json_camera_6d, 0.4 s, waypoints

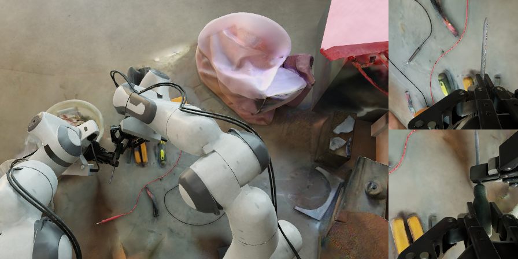R -277 75 1241, -49 74 46, -86 -32 -40, 24. L -291 125 1226, 49 43 76, -85 2 53, 5. Camera 1315, 0 -40 -92
{"right": {"position": [-0.277, 0.075, 1.241], "rotation": [0.152, 0.594, -0.790, -0.858, -0.317, -0.403], "gripper": 0.024}, "left": {"position": [-0.291, 0.125, 1.226], "rotation": [-0.212, 0.902, -0.377, -0.845, 0.025, 0.534], "gripper": 0.005}}

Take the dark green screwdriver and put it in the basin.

{"right": {"position": [-0.276, 0.073, 1.241], "rotation": [0.152, 0.593, -0.791, -0.859, -0.317, -0.403], "gripper": 0.050}, "left": {"position": [-0.291, 0.124, 1.225], "rotation": [-0.212, 0.902, -0.377, -0.845, 0.025, 0.534], "gripper": 0.000}}
